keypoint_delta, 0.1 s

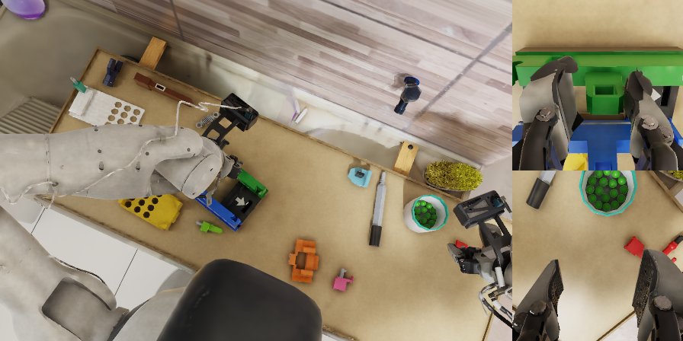R 382 852 48, -15 91 39, 93 0 36, 58. L -57 935 224, 23 94 25, 78 -3 -62, 35. Camera 1060, 0 98 21, 100 0 0

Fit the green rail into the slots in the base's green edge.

R500500500495500498504500502 L496499503498500503505500497
